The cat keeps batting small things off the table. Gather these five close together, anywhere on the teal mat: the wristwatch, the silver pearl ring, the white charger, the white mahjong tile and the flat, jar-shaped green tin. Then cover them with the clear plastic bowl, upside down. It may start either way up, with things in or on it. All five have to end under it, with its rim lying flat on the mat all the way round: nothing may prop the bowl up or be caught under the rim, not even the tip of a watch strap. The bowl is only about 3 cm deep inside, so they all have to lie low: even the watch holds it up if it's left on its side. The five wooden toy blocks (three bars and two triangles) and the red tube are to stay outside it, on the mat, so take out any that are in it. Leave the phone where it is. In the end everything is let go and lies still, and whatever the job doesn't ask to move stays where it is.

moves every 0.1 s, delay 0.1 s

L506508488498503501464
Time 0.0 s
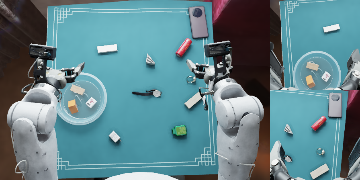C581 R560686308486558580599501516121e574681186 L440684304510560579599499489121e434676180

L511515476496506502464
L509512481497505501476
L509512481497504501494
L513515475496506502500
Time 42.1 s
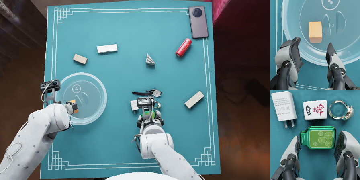C581 R516745258497591542600499509066e569679172 L431732267493597525596500528044e397661183

R500506500 L501500495
R500503500 L501500497e506504494
Le506504495
hold
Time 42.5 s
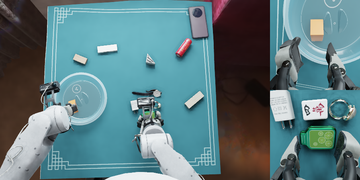C581 R516747258497591542600499509066e569679172 L430732266492597525596500529044e398661181

hold
hold
R499500501500500500514 L501508503500500500506
R499500501500500500510 L500516506500500500506
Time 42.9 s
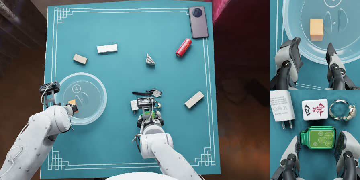C581 R516747258497591542600499509066e569679172 L431732266492597525596500530045e399662181

R500500500500500500508 L499522507500500500505
L500522508
R501485501 L500522506e518512502
R501470502 L500520506e519512501
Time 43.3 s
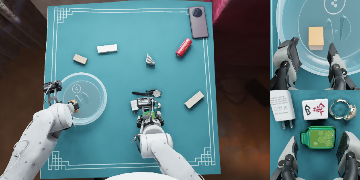C581 R516747258497591542600499509075e569679172 L430740269492596525596500529050e403665182

R500475503 L499513504
R505482509506499502500 L499510503
R510485512510499502500 L498508505
R513486511510499501500e511495488 L499508504
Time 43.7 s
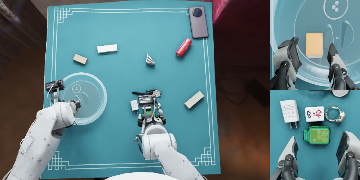C581 R517737261495588547599501510075e571678172 L430746271492596525596500529050e407668183

R509491506506499500500 L500506502
R508493505505500501500 L501503501
R506493505505499501500 Le506503499
R507495504504499500500 Le507503499
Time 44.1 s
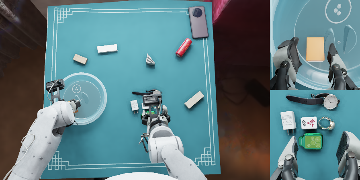C581 R520733264493583556599501511075e574677168 L430747271492596525596500529050e408668183

R505495504504500500500
R505496504503500500500
R504496503503499501500
R505496504503499501500
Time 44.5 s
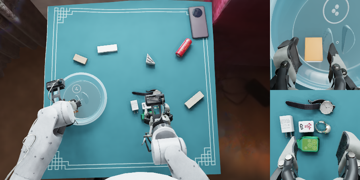C581 R522731266492580560599501512075e577676167 L430747272492596525596500529050e409669183

R504497502503500500500
R502498501
hold
hold
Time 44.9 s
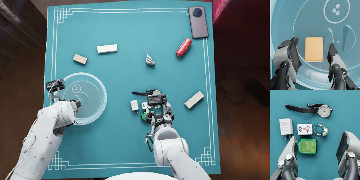C581 R523730267491578562599501513075e578676167 L430747271492596525596500529050e409669183

hold
L500500500500500500460
L500500500500500500460
L500500500500500500462
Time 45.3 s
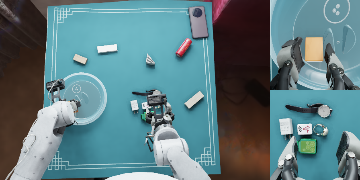C581 R523730267491578562599501513075e578676167 L430747271492596525596500529036e410669183

L500500500500500500468
L500500500500500500468
L500500500500500500468
L500484500
L500468499
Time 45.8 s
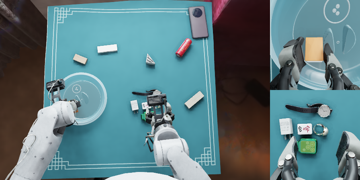C581 R523730267491578562599501513075e578676166 L430747271492597525596500529033e409668182

L503462484
L507466465
L509482457
L508493461
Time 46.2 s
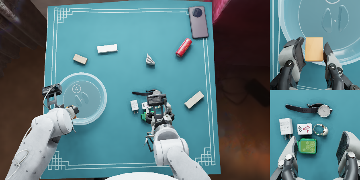C581 R523730267491578562599501513075e578676166 L432734262492596525596500530033e404664175

L507498462e508493464
L505499475e511498474
L506503475
L506504471
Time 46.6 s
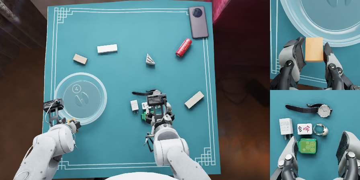C581 R523730267491578562599501513075e578676166 L434733250492596525596500529033e405661163

L509506462
L506504476e516495474
L505511481e522499478
L504517484
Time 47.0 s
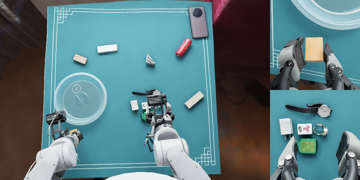C581 R523730267491578562599501513075e578676166 L437735239492596525596500529033e409658153

L503519481
L504515485
L505512487e512499490
L504507492e511500493
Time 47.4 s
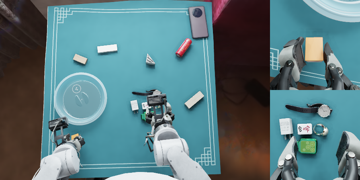C581 R523730267491578562599501513075e578676166 L437742233492596526596500529033e413657148

L501507496
L499508500
L500508499
L502507499
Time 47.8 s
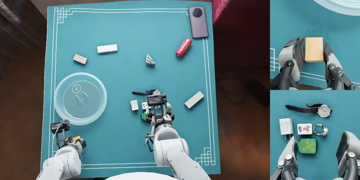C581 R523730267491578562599501513075e578676166 L438745231492597525596501529033e416657146

L502507500
L503507500
L503505500
L503502500
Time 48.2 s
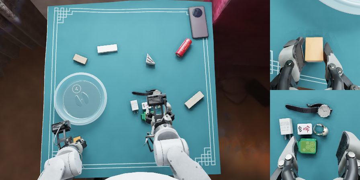C581 R523730267491578562599501513075e578676166 L438748231492596525596501530033e417657146

L502501501
L502500501
L502500501
L502499501
L502499501
L502500501
hold
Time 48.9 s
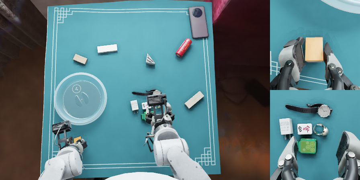C581 R523730267491578562599501513075e578676167 L438748231492597525596500530033e417657146

hold
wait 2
R510492508501500500500 L500500500500500500514
R519484517503499500500 L500500500500500500510
R517487515503500500500 L500500500500500500508
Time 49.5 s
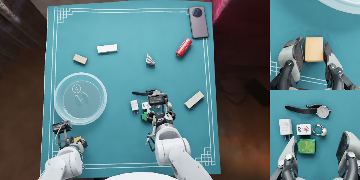C581 R525728269491577563599501513075e579675167 L438748231492596525596500529037e417658146

R517487515504500500500
R519483518504499501500
R526479522505500501500
R517486515504500500500
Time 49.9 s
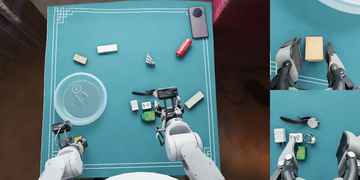C581 R532722275489574567599501514075e584675168 L438748231492596525596500529042e417657146

R522482520505500500500 L499485500
R530475528506499501500 L499470501
R535471531507500500500 L495473503502498497500
R529476525506500500500 L493483503504496493500
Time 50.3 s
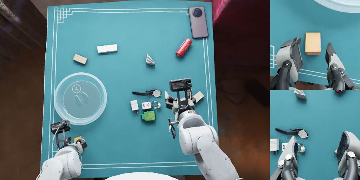C581 R542714284488569572599502515075e589674171 L439741231494597525595498530042e416656145

R525478523505500500500 L491489501504495492500
R517486515504500500500 L493493500502496495500e508494489
R517486515504500500500 L493494501502496495500e509495490
R520484517504500501500 L493493503504495492500
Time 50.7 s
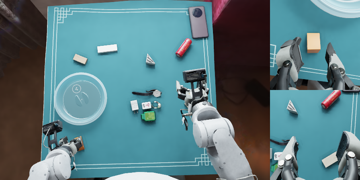C581 R550707291487564576599501516075e594673173 L437737233502595530593487534042e417652140

R526479522505500500500 L489491503505493492500
R523481520504500500500 L487492503505492490500
R521483518504500500500 L487493504506492487500
R512491511 L485497503506491487500
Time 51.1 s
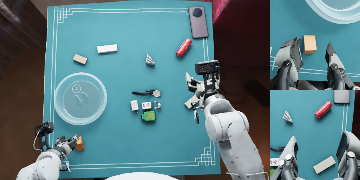C581 R558700299486559579599501517075e597672176 L435733235515591538586469540042e421650136

R506497505 L485500502506490487500
L486502503506490487500
L486503503506491487500
L486504503506491487500
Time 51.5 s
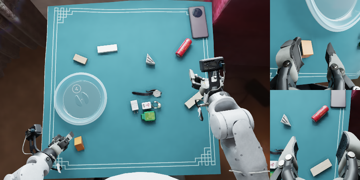C581 R560698300486558580599501517075e598671177 L432732237528582550572448546042e426649134

L485504504506491487500
L486504505507491487500
L486504505507491487500
L488505504506491487500
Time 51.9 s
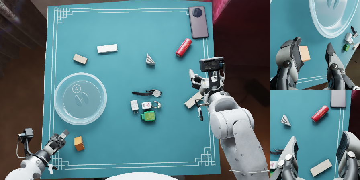C581 R560698301486558580599501517075e598671177 L428733239537570562554430547042e428651135

L489504504505492489500
L491503503503494492500
L492503503503495493500
L492502503504495492500
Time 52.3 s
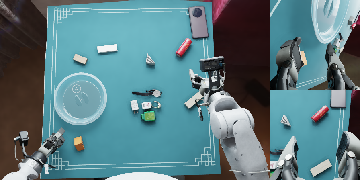C581 R560698301486558580599501517075e598671177 L424734241540559570537420547042e430654138

L492503502504495492500
L493502502503496494500
L495502502502497495500
L496501501501499498500
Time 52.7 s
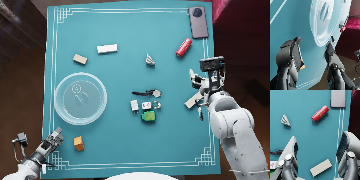C581 R560698301486558580599501517075e598671177 L422735242542551575525414544042e430657140

L497501500
hold
hold
hold
hold
